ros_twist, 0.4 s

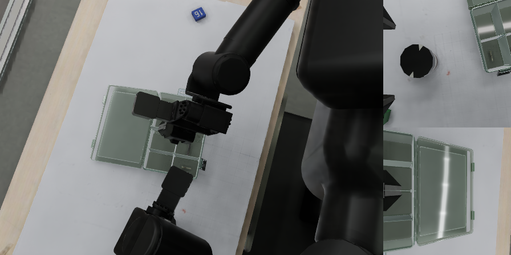R 303 6 75, 42 4 -91, 10 -100 0, 1. L 243 239 127, 0 0 -100, -99 16 0, 83. Camera 176 216 1103, 7 -22 -97, -96 -29 0

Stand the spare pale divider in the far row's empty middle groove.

right_twist: {linear: {x: -0.004, y: -0.001, z: -0.021}, angular: {x: 0.01, y: -0.15, z: -0.01}}
right_gripper: {position: 0.000}
left_twist: {linear: {x: 0.000, y: 0.000, z: 0.000}, angular: {x: 0.00, y: 0.00, z: 0.00}}
left_gripper: {position: 0.085}
